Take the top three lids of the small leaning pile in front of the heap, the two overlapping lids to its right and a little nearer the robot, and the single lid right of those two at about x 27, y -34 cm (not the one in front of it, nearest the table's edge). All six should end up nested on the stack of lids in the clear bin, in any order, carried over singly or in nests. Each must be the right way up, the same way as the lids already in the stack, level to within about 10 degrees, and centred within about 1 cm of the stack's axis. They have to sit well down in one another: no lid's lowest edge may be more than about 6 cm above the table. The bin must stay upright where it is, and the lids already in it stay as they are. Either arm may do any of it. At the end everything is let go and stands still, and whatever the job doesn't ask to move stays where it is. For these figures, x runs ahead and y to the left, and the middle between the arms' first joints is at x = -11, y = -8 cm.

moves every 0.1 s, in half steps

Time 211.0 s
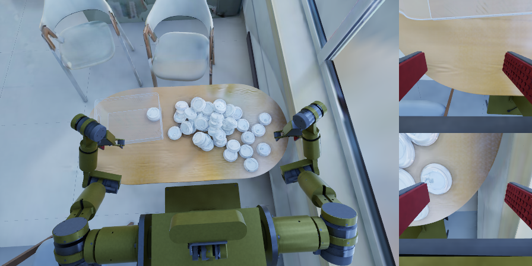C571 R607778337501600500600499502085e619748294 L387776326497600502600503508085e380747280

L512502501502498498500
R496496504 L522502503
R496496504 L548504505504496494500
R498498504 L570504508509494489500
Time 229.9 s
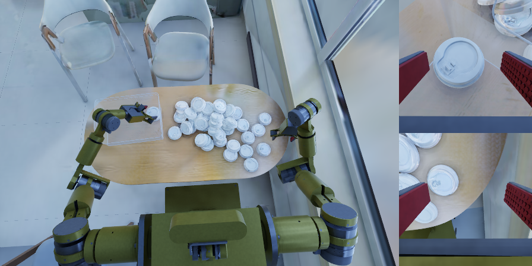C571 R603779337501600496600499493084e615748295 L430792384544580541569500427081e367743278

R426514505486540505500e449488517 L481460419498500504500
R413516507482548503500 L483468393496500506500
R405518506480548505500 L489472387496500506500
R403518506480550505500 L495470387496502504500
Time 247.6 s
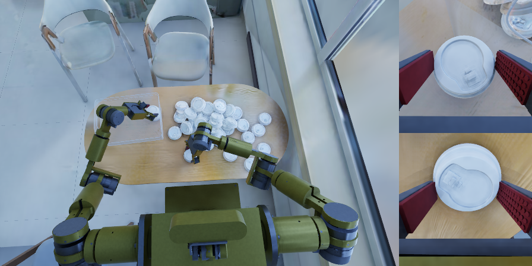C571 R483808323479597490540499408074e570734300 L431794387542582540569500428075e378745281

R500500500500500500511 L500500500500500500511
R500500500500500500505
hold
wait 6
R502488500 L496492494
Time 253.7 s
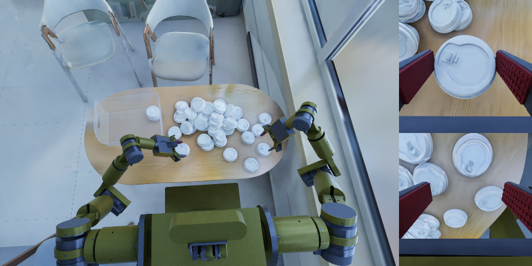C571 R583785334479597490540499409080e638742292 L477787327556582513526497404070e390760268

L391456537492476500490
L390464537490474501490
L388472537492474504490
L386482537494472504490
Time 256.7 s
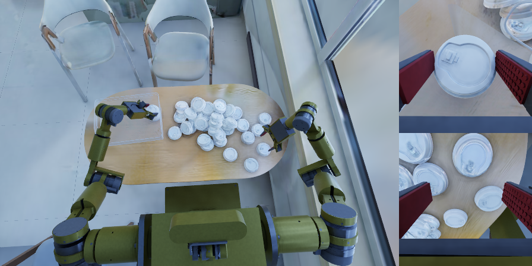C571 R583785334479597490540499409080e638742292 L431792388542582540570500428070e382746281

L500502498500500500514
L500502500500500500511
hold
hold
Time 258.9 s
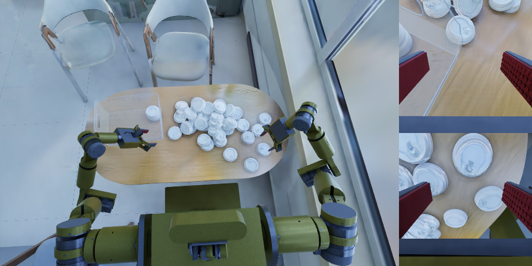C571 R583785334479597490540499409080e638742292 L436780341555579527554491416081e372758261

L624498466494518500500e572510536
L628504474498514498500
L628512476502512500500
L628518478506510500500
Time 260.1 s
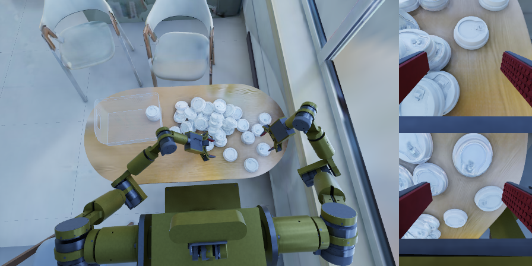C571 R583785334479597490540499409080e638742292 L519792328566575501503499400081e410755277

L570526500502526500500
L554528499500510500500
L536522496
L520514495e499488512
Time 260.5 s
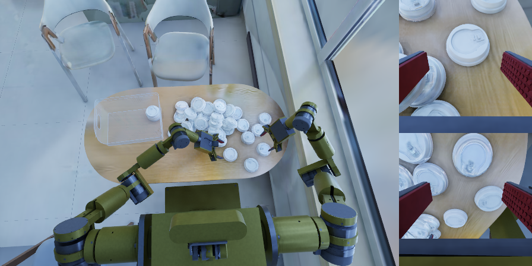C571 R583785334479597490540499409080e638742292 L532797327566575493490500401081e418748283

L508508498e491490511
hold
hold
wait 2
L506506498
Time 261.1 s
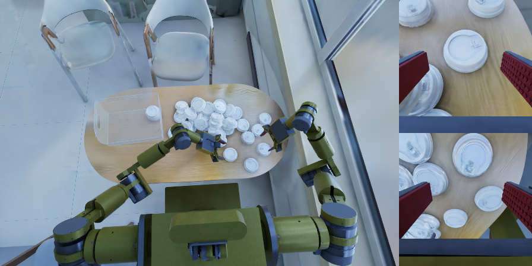C571 R583785334479597490540499409080e638742292 L533798327566575493489500401081e419747284

L514512497
L526524496
L536532494
L534530494
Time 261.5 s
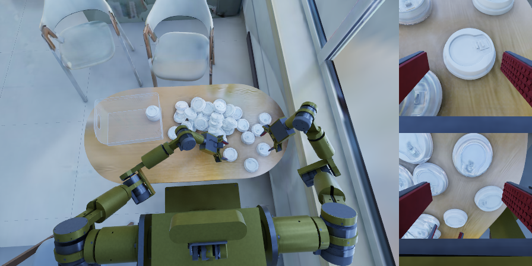C571 R583785334479597490540499409081e638742292 L538804327566575493490500400081e422746284

L532526496e522490503
L522518497e512490507
L512512497
L506502498500500500478
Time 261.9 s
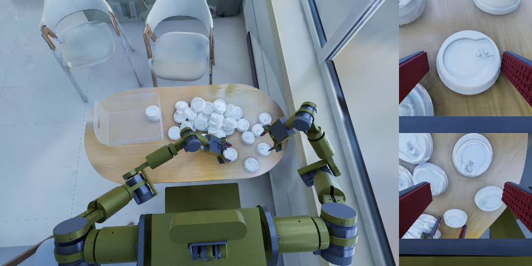C571 R583785334479597490540499409081e638742292 L542808326566575493490500400079e425745284

L502500498500500500478
L500500500500500500484
L500500500500500500490
L500500500500500500491
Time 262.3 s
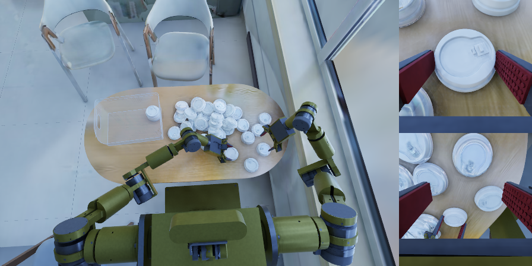C571 R583785334479597490540499409081e638742292 L543807326566575493490500401070e425745284

L500500500500500500491
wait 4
L500488500
L500474500
L496446502
L492424502500498500490
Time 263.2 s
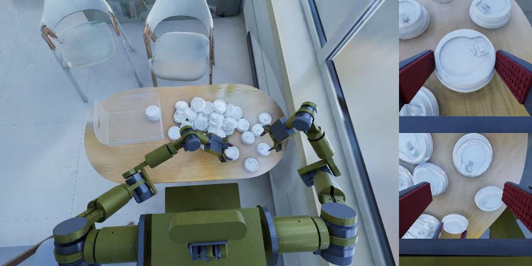C571 R583785334479597490540499409081e638742292 L543799325566575493490499401070e423745285

L458434505502486500490
L421452507502476500490
L393470507500468502490
L375482508500462502490
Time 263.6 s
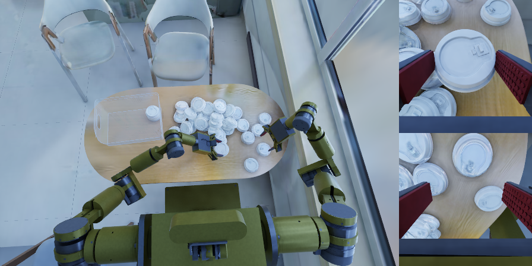C571 R583785334479597490540499409081e638742292 L524788328565576507511500401070e410751282

L369484510500462502490
L369486508500462502490e442550434
L373484508496470502490e453538443
L377482504490476501490
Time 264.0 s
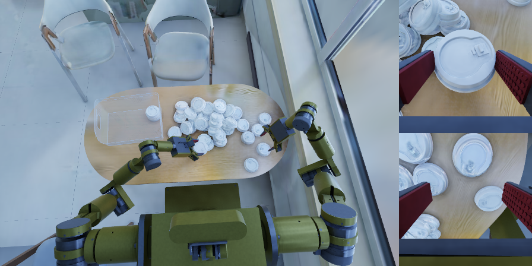C571 R583785334479597490540499409081e638742292 L496785330560578521536498407070e395759271

L373478510486484501490
L373474512484494499490
L371476520488494499490
L373474520492492500490
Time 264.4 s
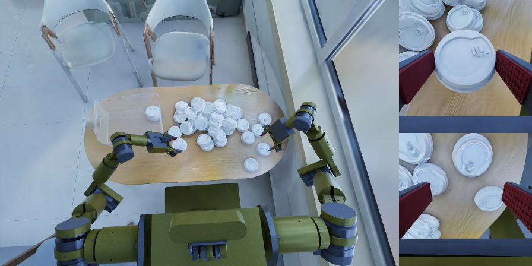C571 R583785334479597490540499409081e638742292 L471781331559579516541488410070e381756270

L370482524496490500490
L370488526500488500490
L372496530504482502490
L374504536508480502490
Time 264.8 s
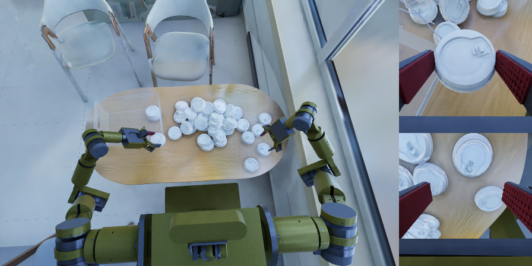C571 R583785334479597490540499409081e638742292 L443777338557579522550488414070e365752264

L397512554514476501490
L417518571518470501490e505526452
L457524580514476501490e529526484
L491526588510480501490
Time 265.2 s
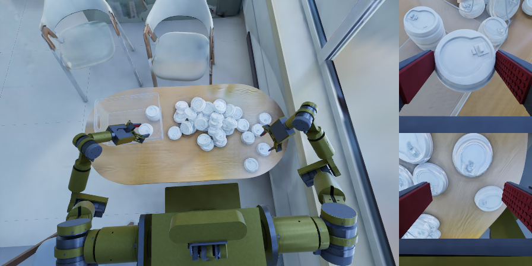C571 R583785334479597490540499409081e638742292 L425781352550576541566498425070e363756255

L499520576506488500490
L502518560
L501512542
L501504524
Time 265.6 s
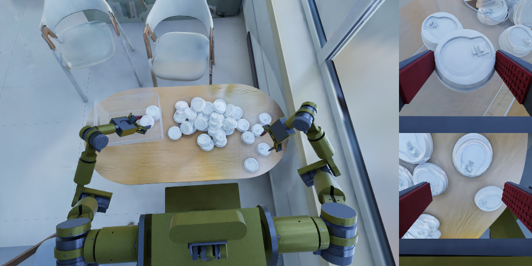C571 R583785334479597490540499409081e638742292 L424785367547575546570500428070e367755261

L501502510
hold
hold
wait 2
L501500510
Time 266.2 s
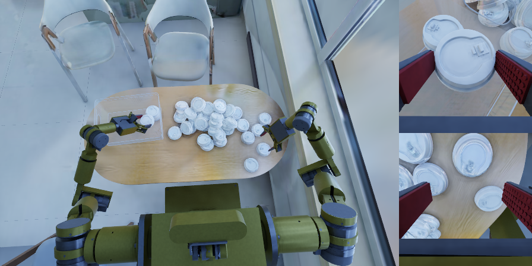C571 R583785334479597490540499409081e638742292 L424785368547575546570500428070e368755262

L505502518
L510504539
L514504559
L516504565
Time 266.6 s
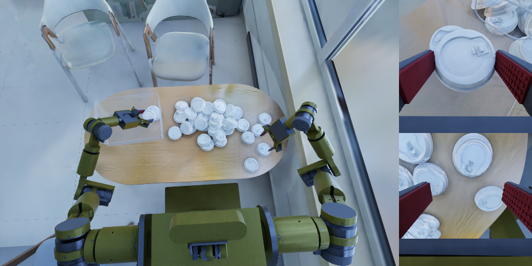C571 R583785334479597490540499409081e638742292 L426786376547575546569500428069e370753268

L516506565
L509518545
L507530522
L504526508
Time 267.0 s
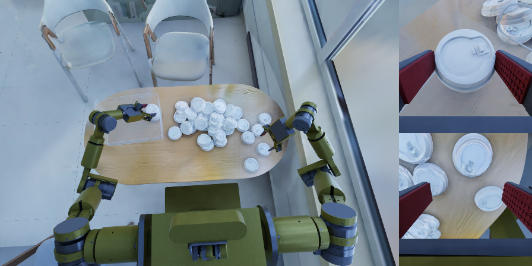C571 R583785334479597490540499409081e638742292 L429790386548575546569500428069e374749274

L500518500
L500510500500500500515
L500502500500500500515
L500500500500500500512
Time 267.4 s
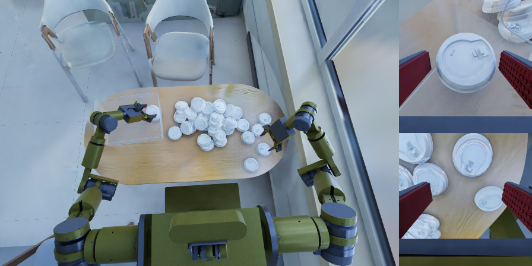C571 R583785334479597490540499409081e638742292 L429792386548575546569500428080e374750274

hold
hold
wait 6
L496490492
L491480485
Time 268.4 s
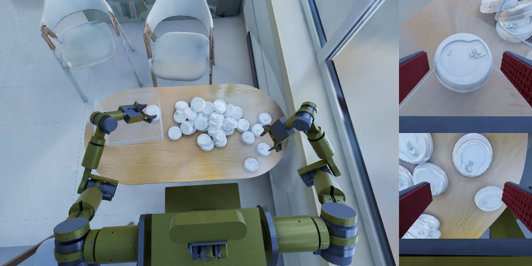C571 R583785334479597490540499409081e638742292 L429791385548575546569500427081e374750273

L484468463496500502500
L482460439494502504500
L486468409490504505500
L489480383486504507500
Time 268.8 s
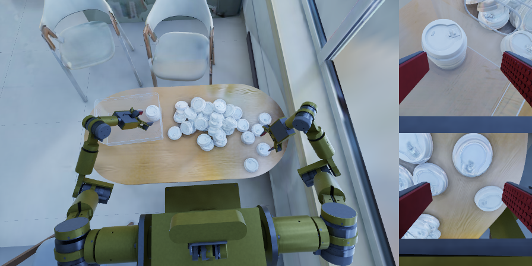C571 R583785334479597490540499409081e638742292 L426784368546580539567497426081e369751270

L493486387486506507500
L494488397486506505500
L495488420490504505500
L496492438494502504500
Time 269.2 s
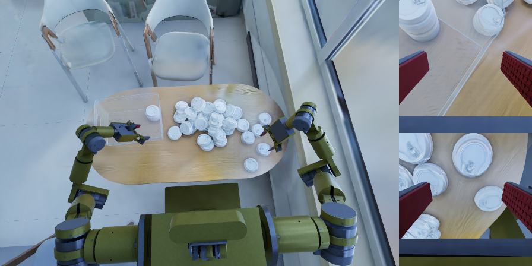C571 R583785334479597490540499409081e638742292 L425781348544585530565493425081e365752265

L498494460496502502500e505508490
L499498476496500502500e508506498
L501496490
hold
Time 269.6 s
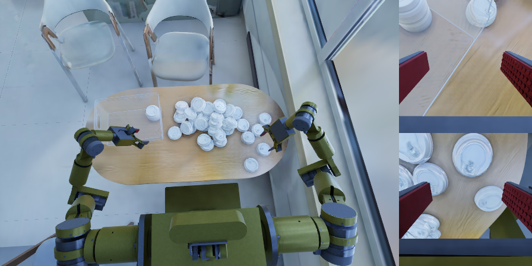C571 R583785334479597490540499409081e638742292 L424781343543586528565492425081e364752263

hold
hold
hold
hold
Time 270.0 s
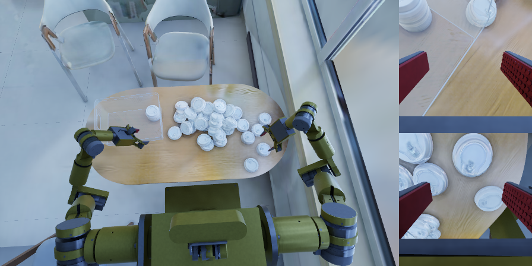C571 R583785334479597490540499409081e638742292 L424781343543586528565492425081e364752263

hold
hold
hold
hold
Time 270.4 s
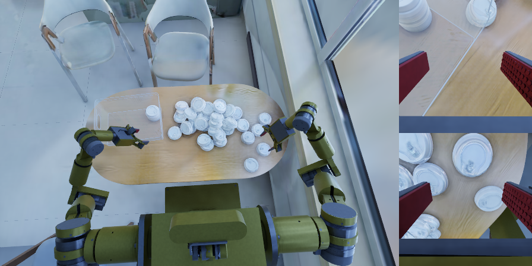C571 R583785334479597490540499409081e638742292 L424781343543586528565492425081e364752263

hold
hold
hold
hold
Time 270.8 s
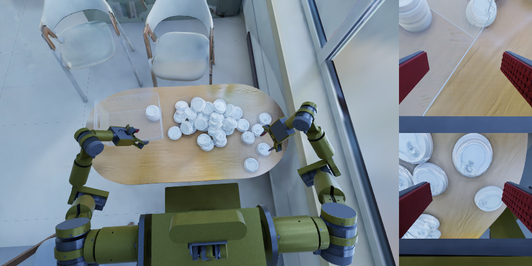C571 R583785334479597490540499409081e638742292 L424781343543586528565492425081e364752263

done
